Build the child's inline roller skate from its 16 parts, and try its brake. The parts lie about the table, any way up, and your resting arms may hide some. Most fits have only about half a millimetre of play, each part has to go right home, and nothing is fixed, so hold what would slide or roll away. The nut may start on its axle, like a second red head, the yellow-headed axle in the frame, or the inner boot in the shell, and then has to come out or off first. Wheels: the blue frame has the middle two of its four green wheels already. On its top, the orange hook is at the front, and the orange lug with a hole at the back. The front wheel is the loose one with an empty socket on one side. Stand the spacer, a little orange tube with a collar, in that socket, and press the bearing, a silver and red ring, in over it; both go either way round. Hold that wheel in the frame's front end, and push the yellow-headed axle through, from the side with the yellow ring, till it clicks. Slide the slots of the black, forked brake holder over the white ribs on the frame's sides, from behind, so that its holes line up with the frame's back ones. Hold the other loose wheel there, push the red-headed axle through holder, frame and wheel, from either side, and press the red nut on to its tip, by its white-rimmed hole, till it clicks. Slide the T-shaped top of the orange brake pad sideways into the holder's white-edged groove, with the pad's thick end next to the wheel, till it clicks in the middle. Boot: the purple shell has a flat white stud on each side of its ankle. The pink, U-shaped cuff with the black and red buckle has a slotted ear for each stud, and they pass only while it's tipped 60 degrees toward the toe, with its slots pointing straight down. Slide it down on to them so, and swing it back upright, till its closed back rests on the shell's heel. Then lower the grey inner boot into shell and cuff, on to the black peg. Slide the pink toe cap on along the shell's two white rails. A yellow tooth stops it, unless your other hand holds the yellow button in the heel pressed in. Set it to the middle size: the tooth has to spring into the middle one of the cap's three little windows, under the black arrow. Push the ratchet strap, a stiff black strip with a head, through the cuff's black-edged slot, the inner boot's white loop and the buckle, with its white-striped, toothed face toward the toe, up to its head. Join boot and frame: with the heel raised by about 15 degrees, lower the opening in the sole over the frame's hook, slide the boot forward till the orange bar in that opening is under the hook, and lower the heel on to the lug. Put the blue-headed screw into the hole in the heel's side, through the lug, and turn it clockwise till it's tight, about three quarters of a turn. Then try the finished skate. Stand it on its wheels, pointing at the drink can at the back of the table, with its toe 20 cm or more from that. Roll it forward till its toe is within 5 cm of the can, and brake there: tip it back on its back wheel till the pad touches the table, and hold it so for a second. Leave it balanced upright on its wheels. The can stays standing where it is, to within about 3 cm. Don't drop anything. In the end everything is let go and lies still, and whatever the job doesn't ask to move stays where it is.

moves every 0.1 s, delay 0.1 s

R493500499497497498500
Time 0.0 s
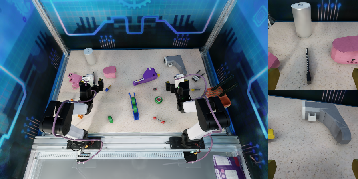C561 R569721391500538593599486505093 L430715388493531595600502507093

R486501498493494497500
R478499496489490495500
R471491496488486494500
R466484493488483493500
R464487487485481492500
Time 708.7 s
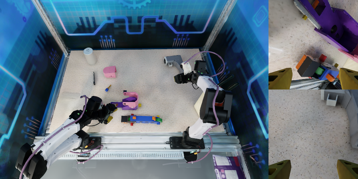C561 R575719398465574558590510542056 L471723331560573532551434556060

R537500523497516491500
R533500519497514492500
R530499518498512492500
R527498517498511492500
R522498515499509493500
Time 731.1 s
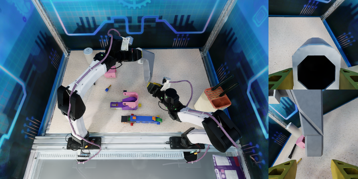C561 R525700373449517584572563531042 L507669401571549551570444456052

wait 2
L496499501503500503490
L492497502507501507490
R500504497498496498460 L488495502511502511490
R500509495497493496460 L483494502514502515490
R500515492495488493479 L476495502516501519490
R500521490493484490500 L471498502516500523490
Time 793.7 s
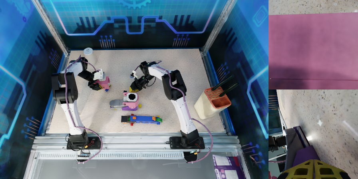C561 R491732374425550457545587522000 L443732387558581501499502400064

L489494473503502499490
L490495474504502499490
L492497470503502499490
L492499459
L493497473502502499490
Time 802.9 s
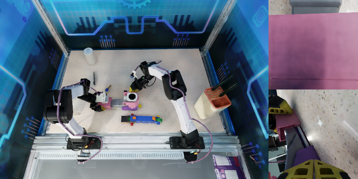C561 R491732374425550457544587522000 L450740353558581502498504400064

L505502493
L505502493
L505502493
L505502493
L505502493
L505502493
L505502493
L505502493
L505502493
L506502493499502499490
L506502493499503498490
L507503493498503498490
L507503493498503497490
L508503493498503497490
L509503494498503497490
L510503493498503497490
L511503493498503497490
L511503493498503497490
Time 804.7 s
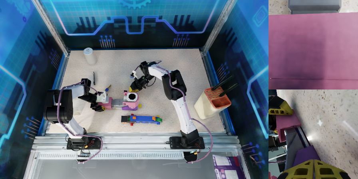C561 R491732374425550457544587522000 L451740353559581502497504400064

L511503493498502497490
L511503493497502497490
L511503493497501497490
L510503493498501497490
L510503493498501497490
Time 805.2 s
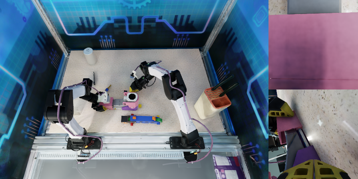C561 R491732374425550457544587522000 L453740353559581501496504400064

L509503493498501497490
L508503493498502497490
L508503493498502497490
L507503493498502497490
L507503493498502498490
L507503493498502498490
L507503492498502497490
L506503492498502497490
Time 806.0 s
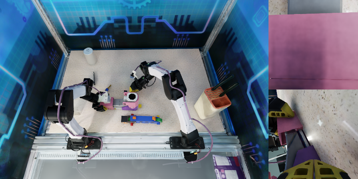C561 R491732374425550457544587522000 L454740353559581501496504400064

L506503493498502498490
L506503493498502497490
L506503493498501497490
L506503493498501498490
L506503493498501498490
R504501497504499501500 L506503493498502497490
R507501494509498503500 L506503492498502498490
R511502490515497506500 L506503492498502498490
R512498492521495508500 L506503493498502497490
R513496495527494510500 L506503492498502497490
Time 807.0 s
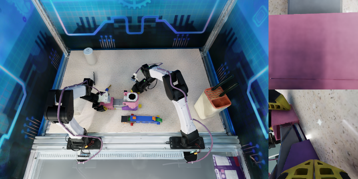C561 R494734369425550456543587525000 L454740353559581501496504400064

R514498498531494511500 L506503492498502498490
R516501497532494511500 L506503492498502498490
R516502497533494511500 L506503493498502497490
R515502499534494510500 L506503493498502497490
R515501499535494510500 L506503493498502498490
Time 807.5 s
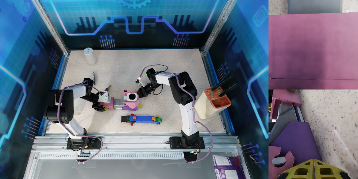C561 R501735362422551465531581551000 L454740353559581501496504400064

R515500500536494509500 L506503492498502498490
R515500499536494509500 L506503492498502497490
R515500500536494508500 L506503493498502497490
R515500500536494507500 L506503492498502498490
R515500500536494507500 L506503492498502498490
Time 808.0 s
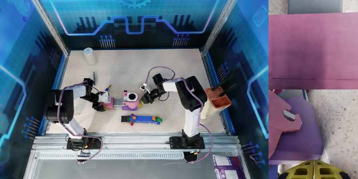C561 R508736355418553477519562576000 L454740353559581501496504400064

R516500499536494506500 L506503493498502498490
R516500499536494505500 L506503492498502497490
R516500499536494505500 L506503493498502497490
R515499500535495504500 L506503492498502498490
R515499500534495504500 L506503493498502498490
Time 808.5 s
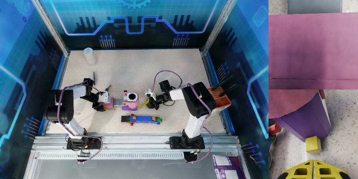C561 R516737349416553489509534594000 L454740353559581501496504400064

R512499502530496503500 L506503493498502498490
R509499504528497502500 L506503493498502497490
R503500506522498502500 L506503493498502498490
R499501507518499501500 L506503493498502498490
R494501510513499501500 L506503493498502497490
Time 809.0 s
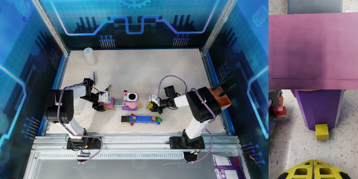C561 R520739346414552499504509599000 L454740353559581501496504400064

R491503510510500500500 L505503493498502497490
R490504508507500500500 L505503493498501498490
R489506505505500500500 L506503492498502498490
R493507504 L506503493498502498490
R493507504 L506503493498502497490
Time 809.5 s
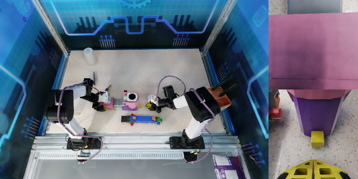C561 R517738348414550502502500600000 L454740353559581501496504400064

R492507504 L505503493498502497490
R490507503 L506503493498502498490
R490507503 L506503493498502498490
R493506504 L505503493498502498490
R496506505501503499500 L505503492498501498490
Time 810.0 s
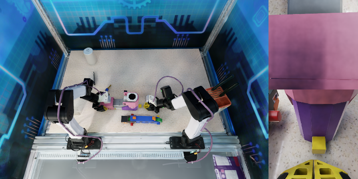C561 R514739348414550502502499600000 L454740353559581501496504400064

R497505505 L506503493498502497490
R498505504 L505503493498502498490
R498505503 L505503492498502498490
R499505503 L505503492498502498490
R499505502 L505503493498502498490
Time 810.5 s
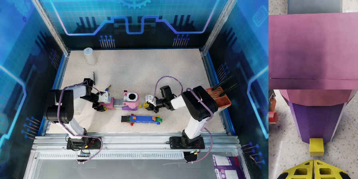C561 R514739349414550503503499600000 L454740353559581501496504400064

R500504501 L505503493498502498490
R500502500 L505503493498502498490
L505503493498502498490
L505503493498502498490
L505503492498502498490
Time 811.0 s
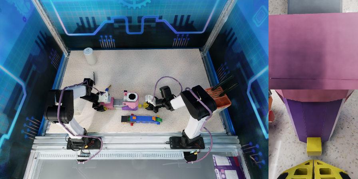C561 R513740350414551505504498600000 L454740353559581501496504400064

L505503492498502498490
R498501499 L505503493498502498490
R496501499 L505503493498502498490
R495500500 L505503493498502498490
R495499501 L505503493498502498490
R494499503 L505503493498502498490
R494499503 L505503492498502498490
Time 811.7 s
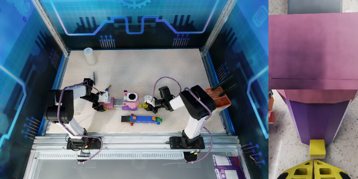C561 R512740349414551504504499600000 L454740353559581501496504400064

R493499504 L505503493498502498490
R493498505 L505503493498502497490
R492498505 L505503493498502498490
R492498505 L505503493498502498490
R492498505 L505503492498502498490
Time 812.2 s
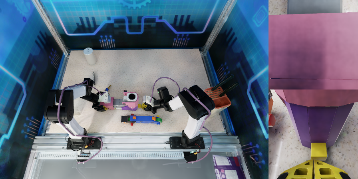C561 R510741348414551504504499600000 L454740353559581501496504400064

R491497505 L505503492498502498490
R493498506 L505503493498502498490
R494498506 L505503492498502498490
R496498506 L505503492498502498490
R496498506 L505503492498502498490
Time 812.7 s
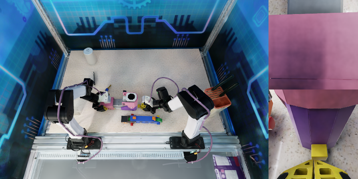C561 R509741348414551504504499600000 L454740353559581501496504400064

R496498506 L505503493498502498490
R496498506 L505503492498502498490
R496498506 L505503492498502498490
R498498504 L505503493498502498490
R499498503 L505503493498502498490
R499498502 L505503492498502498490
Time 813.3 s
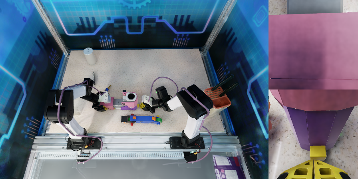C561 R508741349414551504504499600000 L454740353559581501496504400064

R499498502 L505503492498502498490
R499498501 L505503492498502498490
R500498501 L505503493498502498490
R500498501 L505503493498502498490
R500498501 L505503492498502498490
R500498501 L505503492498502498490
R500498501 L505503493498502498490
R500498501 L505503493498502498490
R500498500 L505503493498502498490
R500498500 L505503493498502498490
R498498501 L505503492498502498490
R496498501 L505503492498502498490
R495498501 L505503493498502498490
R493498500 L505503493498502498490
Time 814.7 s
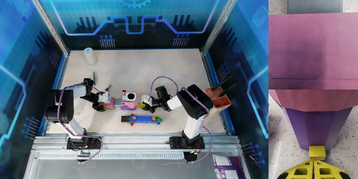C561 R508741350414552505505499600000 L454740353559581501496504400064

R492498500 L505503493498502498490
R492498500 L505503492498502498490
R492498500 L505503493498502498490
R493499500 L505503493498502498490
R493500500 L505503493498502498490
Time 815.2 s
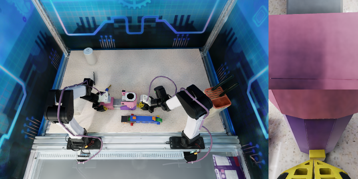C561 R506740350415552504504499600000 L454740353559581501496504400064

R492500500 L505503493498502498490
R492500501 L505503492498502498490
R492501501 L505503493498502498490
R495501501 L505503493498502498490
R497502501 L505503493498502498490
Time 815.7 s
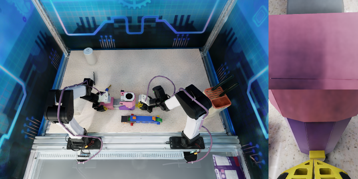C561 R504740350414552504504499600000 L454740353559581501496504400064

R498502500 L505503493498502498490
R498502500 L505503492498502498490
R498502500 L505503493498502498490
R499502500 L505503492498502498490
L505503493498502498490
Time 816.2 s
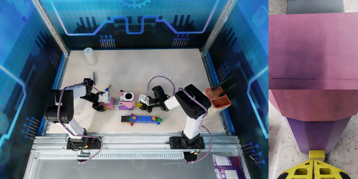C561 R503740350414551504504498600000 L454740353559581501496504400064

L505503492498502498490
L505503493498502498490
L505503493498502498490
L505503492498502498490
L505503492498502498490
L505503492498502498490
L505503493498502498490
L505503493498502498490
R499501499 L505503493498502498490
R498501499 L505503493498502498490
R496501499 L505503492498502498490
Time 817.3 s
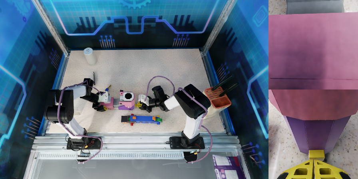C561 R503740350414551505504498600000 L454740353559581501496504400064

R496501499 L505503492498502498490
R495500499 L505503493498502498490
R495500500 L505503493498502498490
R494499500 L505503492498502498490
R493499501 L505503493498502498490
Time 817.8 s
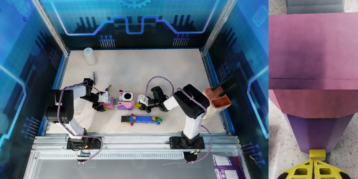C561 R502740350414552505505498600000 L454740353559581501496504400064

R494498502 L505503493498502498490
R495497503 L505503493498502498490
R496497503 L505503493498502498490
R497497503 L505503492498502498490
R497497503 L505503493498502498490
R497497503 L505503493498502498490
R497497503 L505503493498502498490
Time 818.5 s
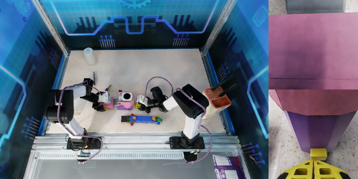C561 R501741349414552505504498600000 L454740353559581501496504400064

R498497502 L505503492498502498490
L505503492498502498490
L505503493498502498490
L505503493498502498490
L505503493498502498490
L505503493498502498490
R504500499 L505503493498502498490
R508500499 L505503492498502498490
R509496499499499501500 L505503493498502498490
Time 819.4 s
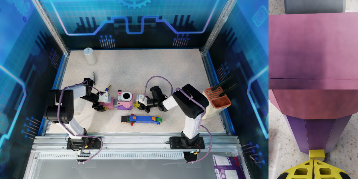C561 R500740350414551505504498600000 L454740353559581501496504400064

R509492499499499503500 L505503493498502498490
R508487499500498505500 L505503493498502498490
R507481499501498507500 L505503492498502498490
R504479498502497507500 L505503492498502498490
R502480497502497507500 L505503493498502498490
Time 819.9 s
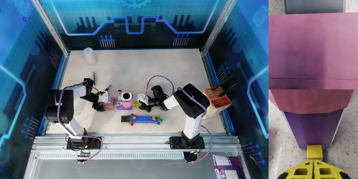C561 R502739351413550504505500600000 L454740353559581501496504400064

R499486496501497505500 L505503493498502498490
R498490496500498504500 L505503492498502498490
R496491497501499503500 L505503493498502498490
R495491499501499503500 L505503493498502498490
R493491500502499503500 L505503493498502498490
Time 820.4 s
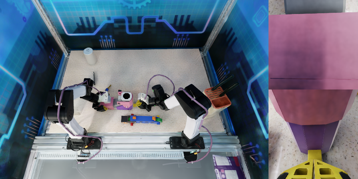C561 R501737351412548503504501600000 L454740353559581501496504400064

R491491500502499503500 L505503492498502498490
R493492501502499503500 L505503493498502498490
R496494502502500502500 L505503492498502498490
R498495502 L505503493498502498490
R499496502 L505503493498502498490
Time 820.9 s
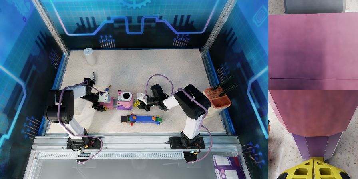C561 R499735350412547502503502600000 L454740353559581501496504400064

R499496502503500502500 L505503493498502498490
R500496503503500502500 L505503492498502498490
R500496502 L505503492498502498490
R501498501 L505503492498502498490
L505503493498502498490
